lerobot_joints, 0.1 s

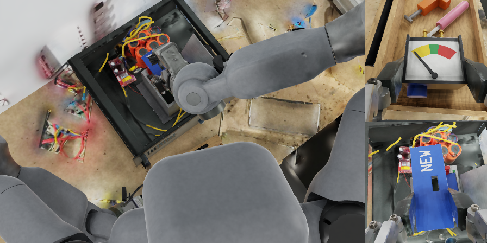R joints -131 -62 92 121 143 -9 58, 449 12 235, 50 18 -85, 44 -90 7, 42. L joints 164 54 -49 -126 -48 -18 -47, 181 14 32, 31 -70 -64, -91 -40 0, 60. Camera 4 45 1293, 28 -5 -96, -19 -98 0
{"right_j1.pos": -131.1, "right_j2.pos": -61.7, "right_j3.pos": 92.0, "right_j4.pos": 120.9, "right_j5.pos": 143.3, "right_j6.pos": -9.2, "right_j7.pos": 58.5, "right_grip.pos": 47, "left_j1.pos": 164.4, "left_j2.pos": 54.2, "left_j3.pos": -48.6, "left_j4.pos": -126.0, "left_j5.pos": -48.1, "left_j6.pos": -17.6, "left_j7.pos": -46.8, "left_grip.pos": 68}

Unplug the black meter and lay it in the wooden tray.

{"right_j1.pos": -131.1, "right_j2.pos": -61.7, "right_j3.pos": 92.0, "right_j4.pos": 120.9, "right_j5.pos": 143.3, "right_j6.pos": -9.2, "right_j7.pos": 58.5, "right_grip.pos": 0, "left_j1.pos": 164.5, "left_j2.pos": 55.3, "left_j3.pos": -47.7, "left_j4.pos": -125.3, "left_j5.pos": -48.4, "left_j6.pos": -18.5, "left_j7.pos": -47.7, "left_grip.pos": 22}
